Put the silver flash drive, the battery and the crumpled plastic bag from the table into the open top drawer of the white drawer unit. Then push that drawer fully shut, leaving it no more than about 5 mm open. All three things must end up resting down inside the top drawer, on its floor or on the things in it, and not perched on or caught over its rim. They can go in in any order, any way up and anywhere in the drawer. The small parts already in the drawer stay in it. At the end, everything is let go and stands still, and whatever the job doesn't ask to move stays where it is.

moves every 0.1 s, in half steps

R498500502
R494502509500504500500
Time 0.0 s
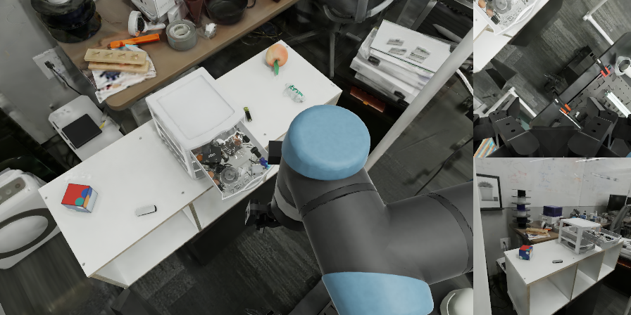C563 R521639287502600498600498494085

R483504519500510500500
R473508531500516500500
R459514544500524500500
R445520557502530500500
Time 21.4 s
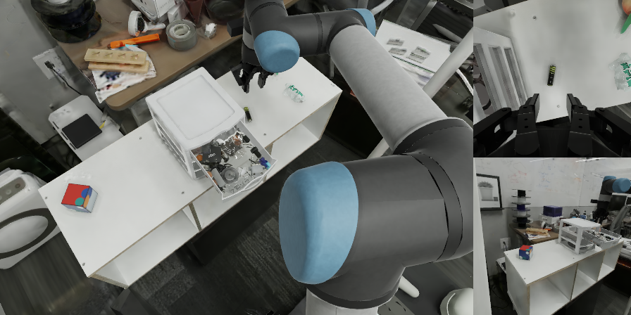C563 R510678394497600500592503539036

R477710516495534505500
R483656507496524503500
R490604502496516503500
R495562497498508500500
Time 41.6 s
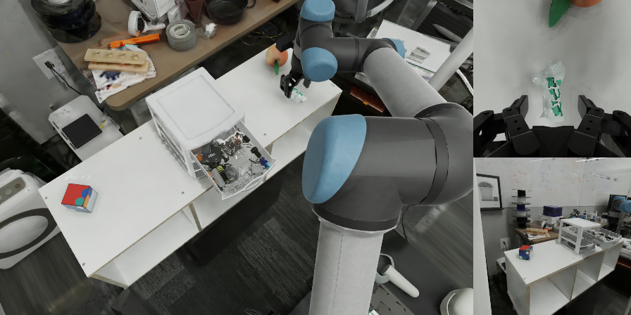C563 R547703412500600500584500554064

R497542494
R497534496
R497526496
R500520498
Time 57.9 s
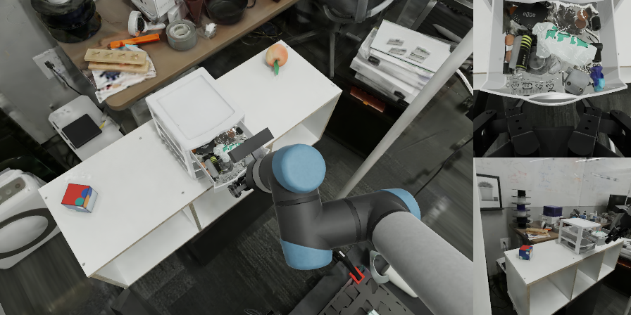C563 R505679329476591534581500559059

R467496543
R467496543
R465496543
R465496545
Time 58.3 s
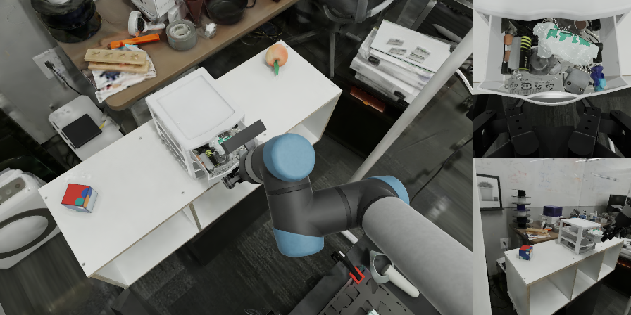C563 R501679334476591534581500559059

R465496545
R467496543
R467496543
R467498543
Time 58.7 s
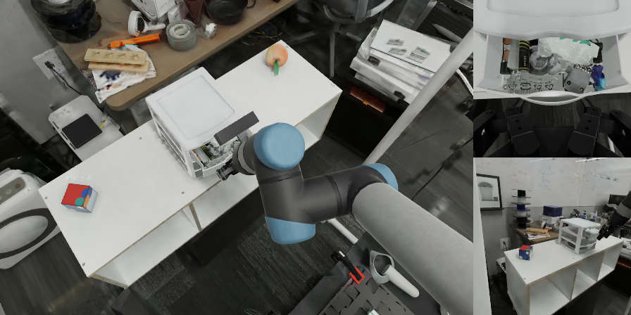C563 R498679339476591534581500559059

R465498543
R465498543
R465498543
R465498543
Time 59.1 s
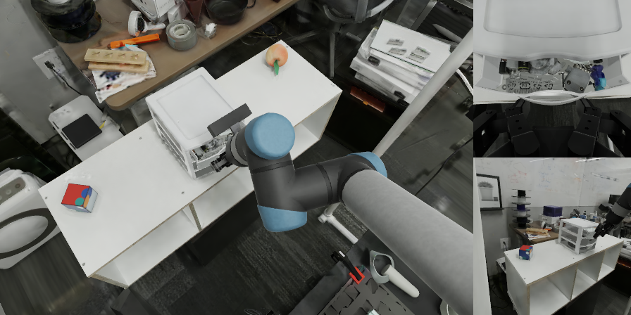C563 R494679344476591534581500559059

R465498543
R467498543
R472496536
R477496529
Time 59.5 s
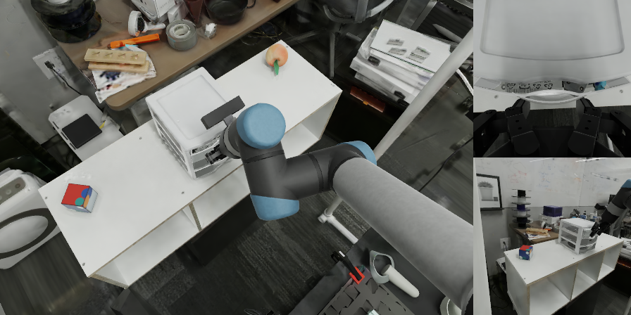C563 R491680349476591534581500559059

R481496520
R484498513
R489498508
R491498506
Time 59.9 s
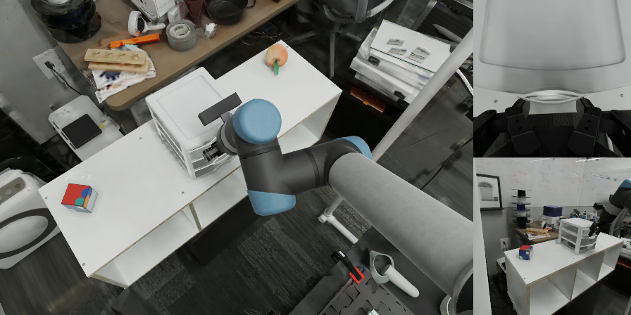C563 R490679350476591534581500559059

R497490496500498502525
R504482489500498502525
R511474482500498502525
R516468475500500500525
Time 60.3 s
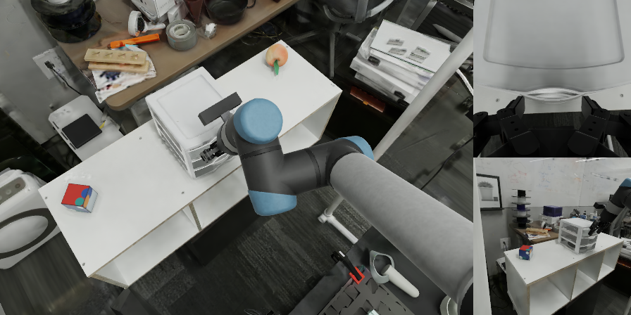C563 R490678349475591534580500559078

R519466472500500500512
R521466470
R523466469
R523468469
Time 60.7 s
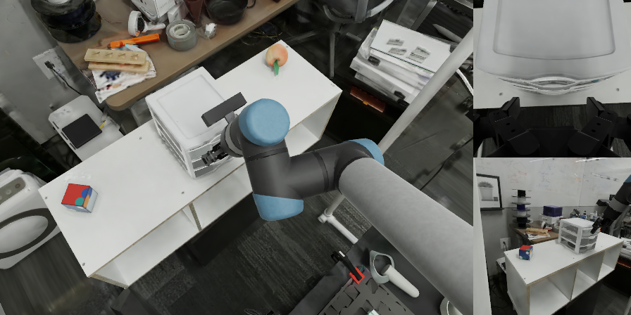C563 R492674346475591534580500559084

R518476476
R511482484
R506490491
R503494493
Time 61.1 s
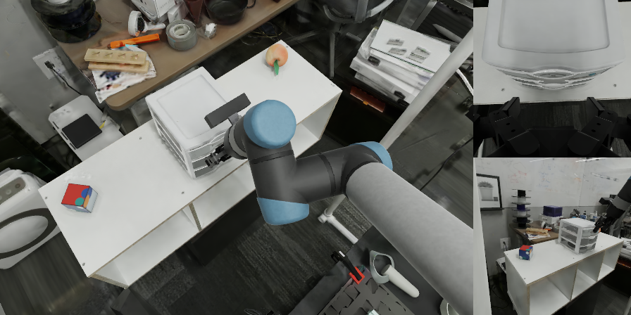C563 R494672344475591534580500559084

R503496495
R502496498
hold
hold
